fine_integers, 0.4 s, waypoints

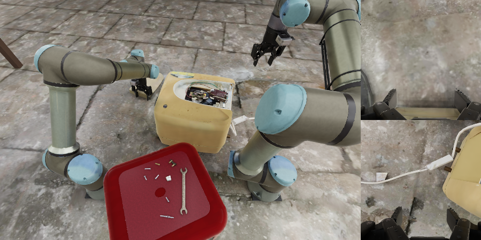R 451 -377 399, -1 0 -100, -17 99 0, 70. L 590 281 22, -26 3 -96, 38 92 -7, 88. Camera -271 1 888, 61 1 -79, 1 -100 -1
45069,-37699,39920,2621,-31236,-36,7027,59026,28143,2238,-5665,-28192,272,8759

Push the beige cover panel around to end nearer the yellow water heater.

45059,-37674,39921,2609,-31228,-41,7020,61528,27436,2184,-5985,-28114,232,8757
